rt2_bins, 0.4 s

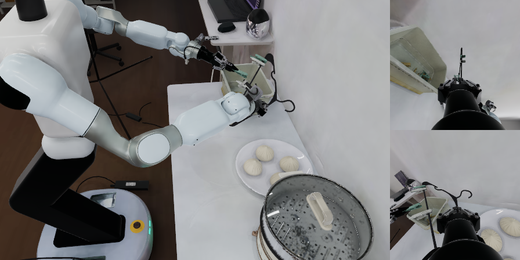R 760 83 188, 64 59 -49, 47 -81 -35, 6. L 665 281 241, 82 -52 -24, 2 -38 92, 13. Camera 357 -862 974, 8 72 -69, 99 -11 0

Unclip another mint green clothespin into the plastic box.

0 128 128 128 128 128 128 255 146 151 107 128 128 128 183
